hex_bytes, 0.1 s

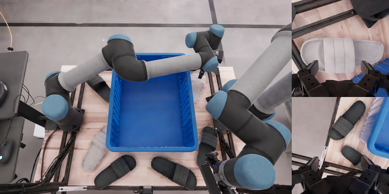R 254 726 11, 0 100 0, -28 0 96, 85. L 350 947 597, -5 95 -29, -36 -29 -89, 85. Camera 1049, 0 91 41, 100 0 0

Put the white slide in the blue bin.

8008008008008008000027FA80483B8047FF7F7002
